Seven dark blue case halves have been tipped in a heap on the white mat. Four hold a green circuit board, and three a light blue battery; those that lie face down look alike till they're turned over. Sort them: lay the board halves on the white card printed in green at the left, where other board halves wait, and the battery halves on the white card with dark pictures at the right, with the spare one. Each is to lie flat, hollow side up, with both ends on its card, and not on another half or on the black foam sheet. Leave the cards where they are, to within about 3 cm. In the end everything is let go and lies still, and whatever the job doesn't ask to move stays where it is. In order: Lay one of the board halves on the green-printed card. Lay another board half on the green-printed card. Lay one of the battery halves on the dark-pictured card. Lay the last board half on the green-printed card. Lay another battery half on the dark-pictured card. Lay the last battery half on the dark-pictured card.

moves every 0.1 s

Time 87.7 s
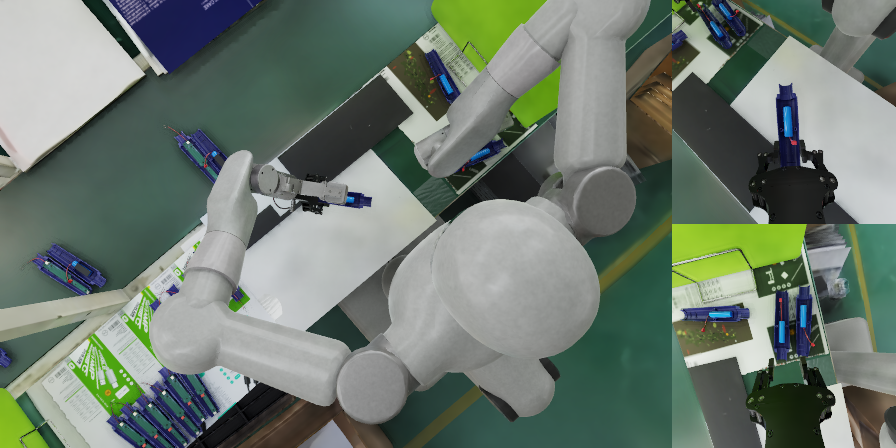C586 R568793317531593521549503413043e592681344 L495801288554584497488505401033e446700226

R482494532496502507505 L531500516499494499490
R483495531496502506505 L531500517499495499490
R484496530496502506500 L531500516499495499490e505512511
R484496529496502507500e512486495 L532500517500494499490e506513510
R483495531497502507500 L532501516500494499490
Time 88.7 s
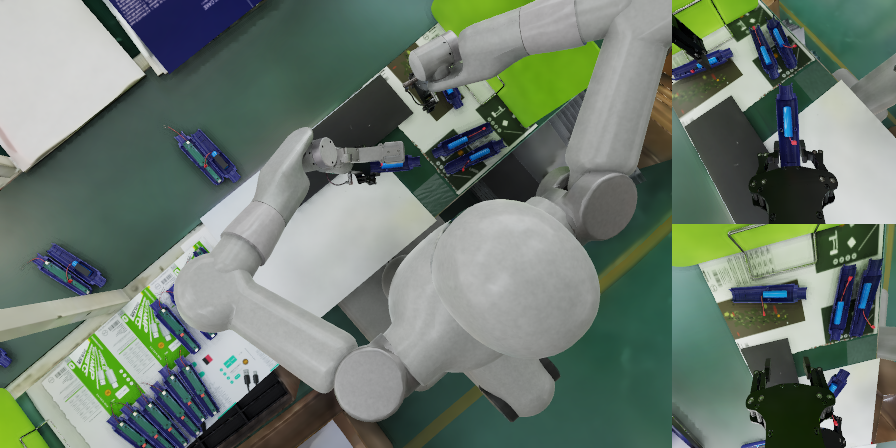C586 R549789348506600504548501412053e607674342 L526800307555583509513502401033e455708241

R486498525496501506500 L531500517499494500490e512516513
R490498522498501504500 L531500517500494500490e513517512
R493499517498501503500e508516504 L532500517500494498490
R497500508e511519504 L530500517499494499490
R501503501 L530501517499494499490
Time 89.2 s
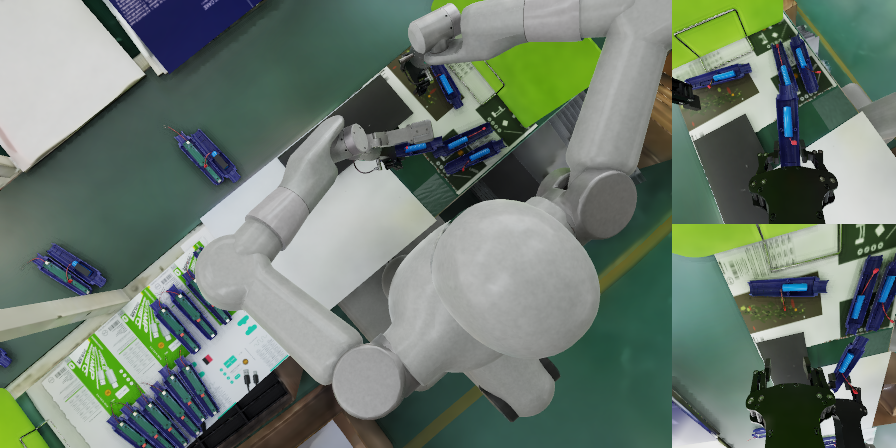C586 R544788356500600500547500412053e610678343 L541800316554583514524501403033e462715249

R502502499 L531500517500494499490
L531500517499493500490
Re506511502 L531500517499494499490e521519512
Re507512502 L531500517500494499490e522521510
R501503499 L531503516499493499490
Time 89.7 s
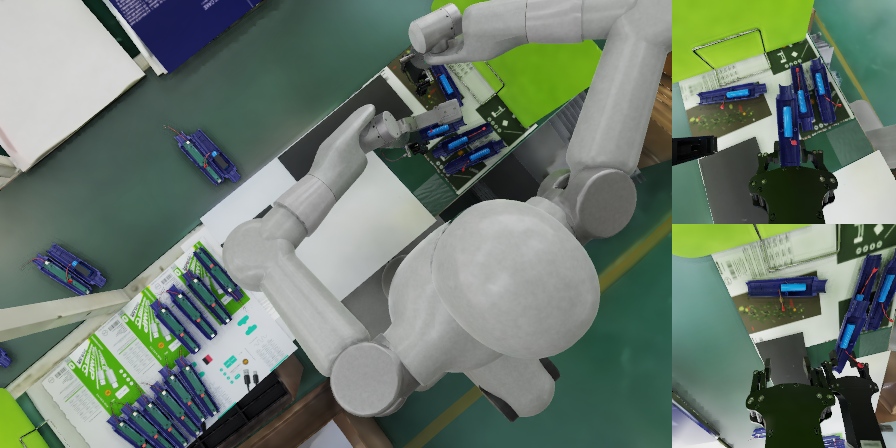C586 R544788355500600500547500412053e611680343 L555800326552583520536500407033e472722255

L532504516499494499490
L519503510500497499490
L514508506500498499490
L512514508500497500490
L515515506499497500490e518518501
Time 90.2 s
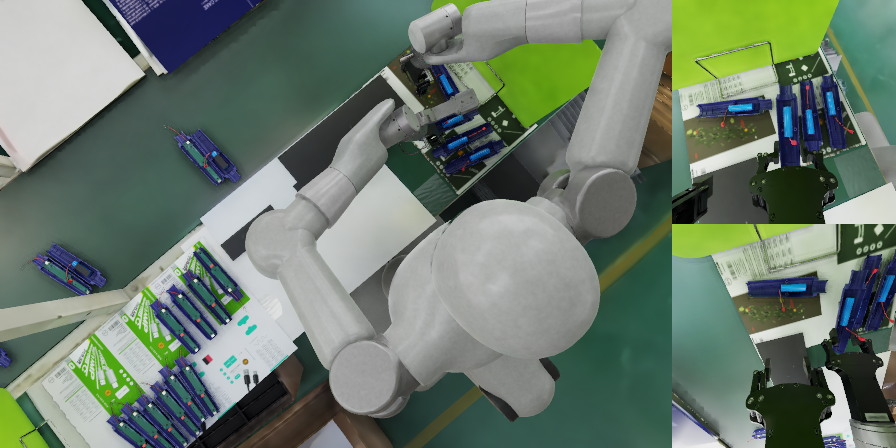C586 R544788356500600500547500412053e611681343 L564804331550583523542500409033e481727259

L508509503e511515498
L505508500
L502510500
L502512499
L502510499
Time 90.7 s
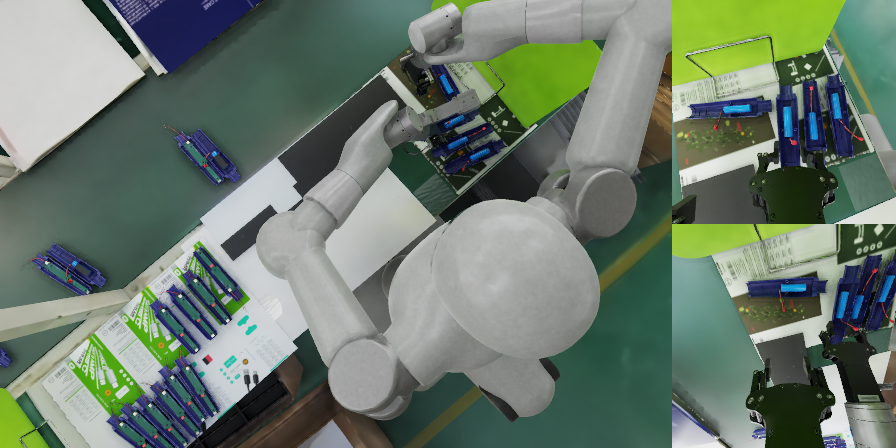C586 R544788356500600500547500412054e611681343 L566809332551583523543499410033e484731258

L501509500
L501508499
L501508499
L501508499e503510496
L502505499
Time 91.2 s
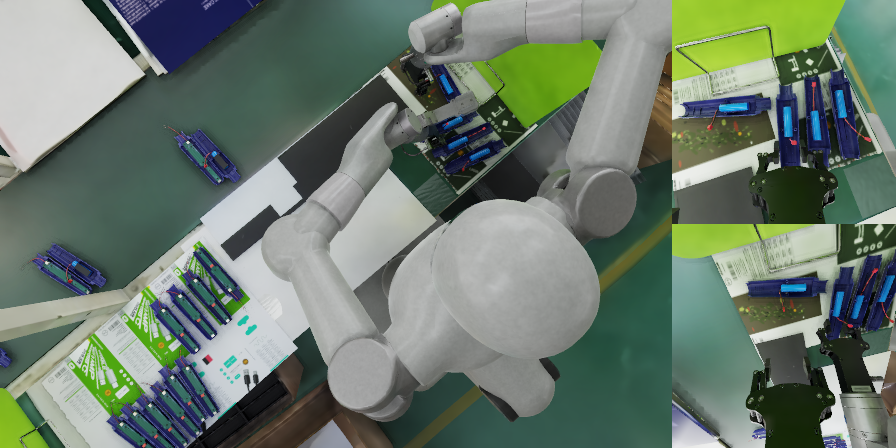C586 R544788356500600500547500412054e611681343 L566812332550583523543499410033e486734257

L501502499
hold
hold
hold
L501500499500500500514
L500500499500500500513
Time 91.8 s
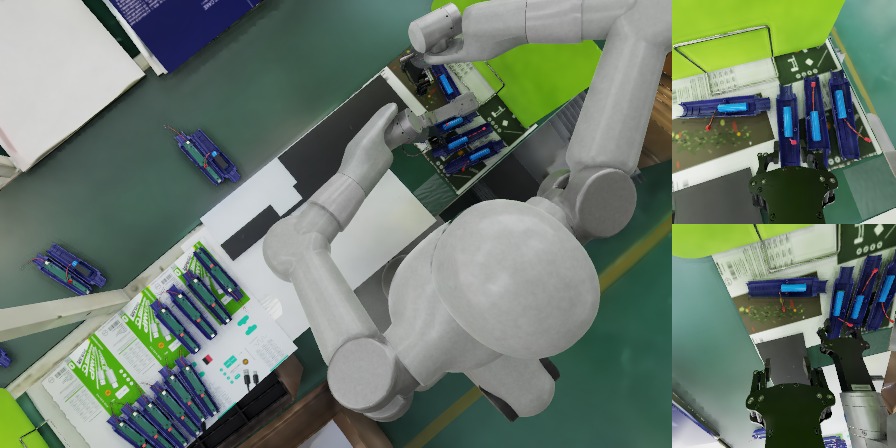C586 R544788356500600500547500412054e611681343 L566812332551583523543499410038e486735257

L500499500500500499511
L499499500
L495490498
L492480496
L488469497
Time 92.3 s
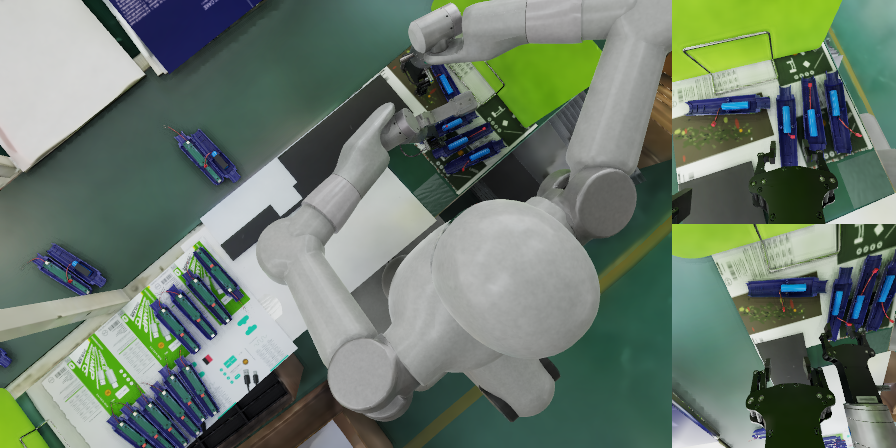C586 R544788356500600500547500412054e611681343 L565809331551583523543498410044e484734256

L486464496
L488470497e484494493
L491478498e490498494
L498489498
L499496500
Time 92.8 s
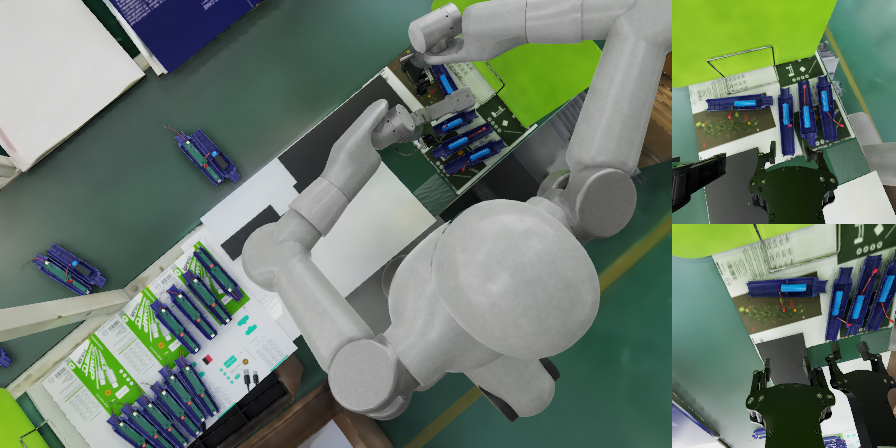C586 R544788356500600500547500412054e611681343 L560797329551583523543498410044e477731254

hold
hold
hold
hold
hold
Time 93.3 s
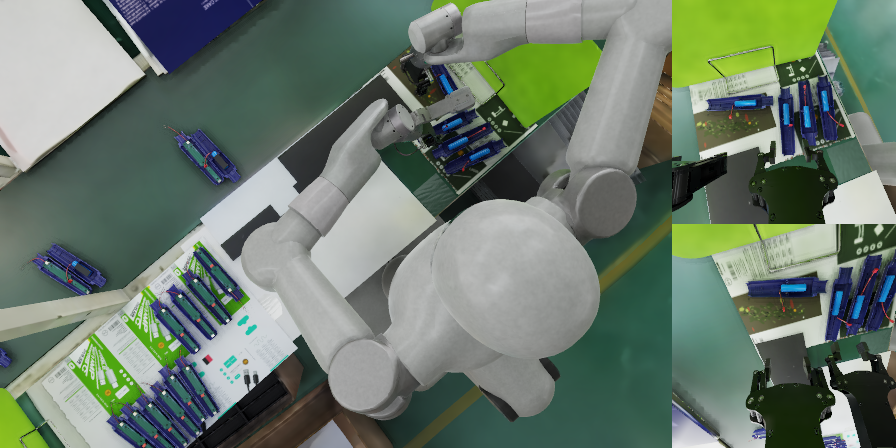C586 R544788356500600500547500412054e611681343 L560796329551583523543498410044e477731254

hold
hold
hold
hold
hold
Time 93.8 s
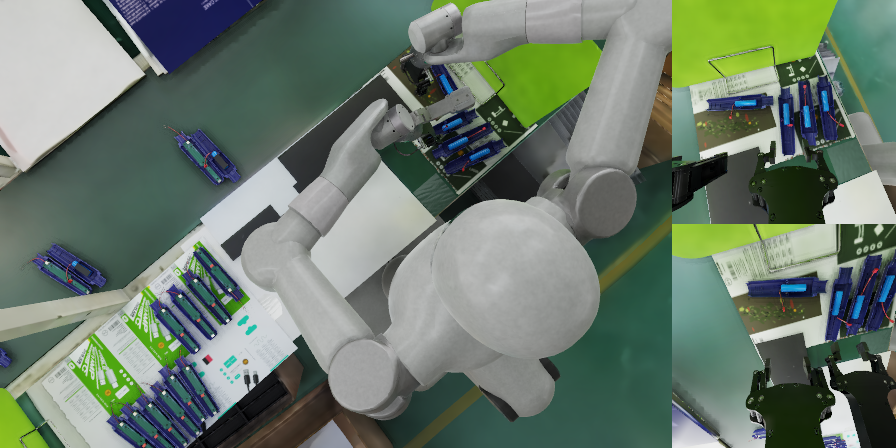C586 R544788356500600500547500412054e611681343 L560796329551583523543498410044e477731254

hold
hold
hold
hold
hold
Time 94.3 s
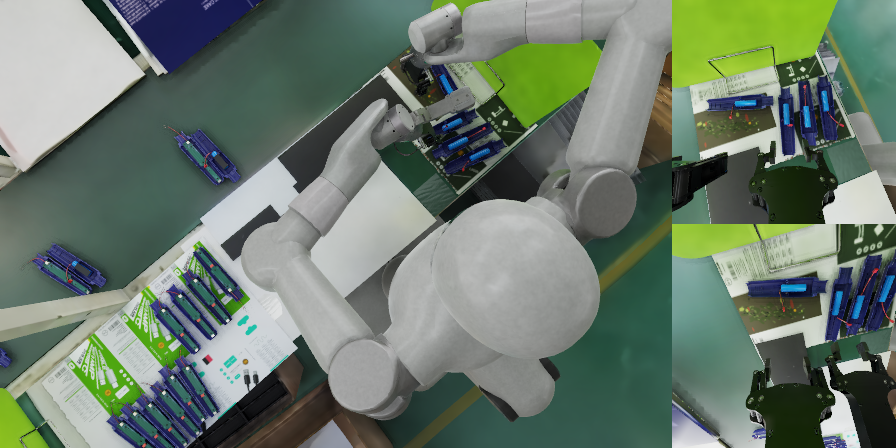C586 R544788356500600500547500412054e611681343 L560796329551583523543498410044e477731254

done
